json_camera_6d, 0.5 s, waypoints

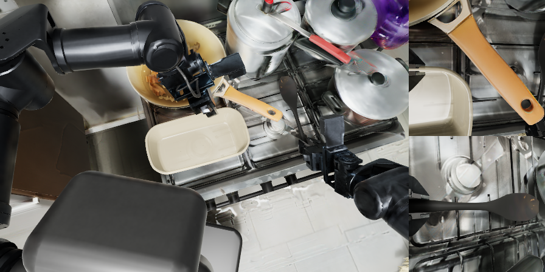R 303 25 841, -12 -31 94, 98 -19 6, 17. L 21 -67 785, 34 35 87, 25 86 -45, 3. Camera 856, 0 -30 -96
{"right": {"position": [0.303, 0.025, 0.841], "rotation": [-0.162, -0.931, -0.327, 0.980, -0.192, 0.059], "gripper": 0.017}, "left": {"position": [0.021, -0.067, 0.785], "rotation": [0.906, -0.372, -0.200, 0.255, 0.858, -0.445], "gripper": 0.003}}

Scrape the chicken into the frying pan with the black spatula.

{"right": {"position": [0.303, 0.024, 0.840], "rotation": [-0.159, -0.932, -0.326, 0.980, -0.188, 0.060], "gripper": 0.036}, "left": {"position": [0.021, -0.063, 0.799], "rotation": [0.906, -0.375, -0.196, 0.257, 0.856, -0.449], "gripper": 0.000}}
